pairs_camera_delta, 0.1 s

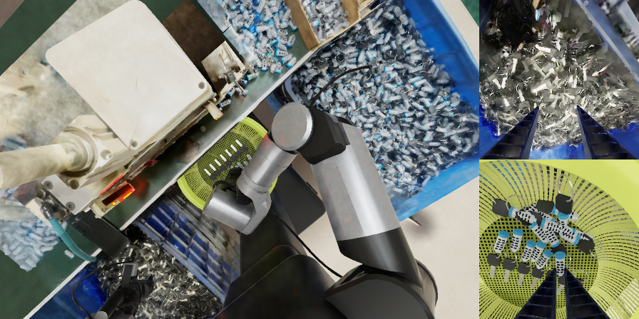R -33 65 860, 1 -17 98, -45 88 16, 12. L -370 450 982, -1 -10 99, 100 4 1, 54. Camera 756, 0 17 -99

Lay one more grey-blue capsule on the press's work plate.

R: position x=-8 y=-3 z=-50 rotation rx=+0.0 ry=-0.5 rz=+0.2 grip=-12 | L: position x=+0 y=+0 z=+0 rotation rx=+0.1 ry=+0.0 rz=+0.0 grip=+2
